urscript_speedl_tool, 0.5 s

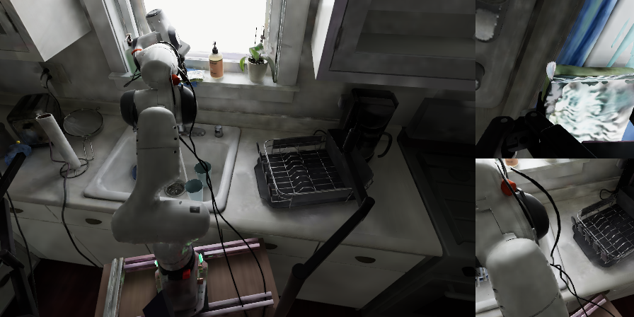R -251 637 1171, 21 94 25, -26 -20 95, 73. Camera 1094, 0 72 70, 100 0 0

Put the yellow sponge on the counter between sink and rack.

speedl(in_tool([0.000, 0.001, -0.003, 0.00, 0.00, 0.00]), a=5)
rq_move(188)
